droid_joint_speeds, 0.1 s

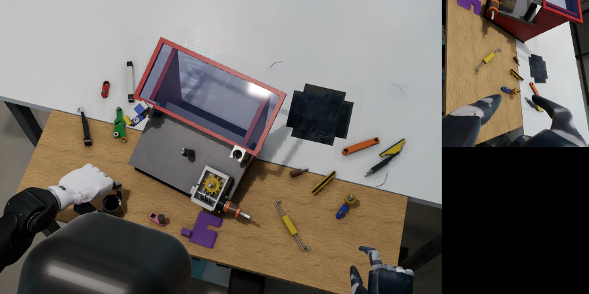R joints 12 -83 21 -49 2 27 -40, 322 -294 218, 62 49 -61, 72 -5 70, 35, tips 2 88 169, 1 142 182, -12 97 120, -32 101 120, -51 103 119. L joints -7 39 -6 -35 42 12 -57, 327 219 34, -9 -25 -96, 94 -33 0, 38, tips -14 105 157, -14 164 162, 5 116 106, 20 117 104, 41 119 105. Camera -16 -147 1315, 39 13 -91, 31 -95 0

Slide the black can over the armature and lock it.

[-0.32, 0.10, 0.05, 0.17, 0.05, -0.57, 0.25, 0.35, 0.004, -0.030, 0.009, 0.000, 0.047, 0.004, 0.000, 0.000, 0.000, 0.000, 0.000, 0.000, 0.000, 0.000, 0.000, -0.23, -0.01, -0.02, -0.32, 0.03, 0.40, -0.48, 1.00, 0.000, 0.000, 0.000, 0.000, 0.000, 0.000, 0.000, 0.000, 0.000, 0.000, 0.000, 0.000, 0.000, 0.000, 0.000]
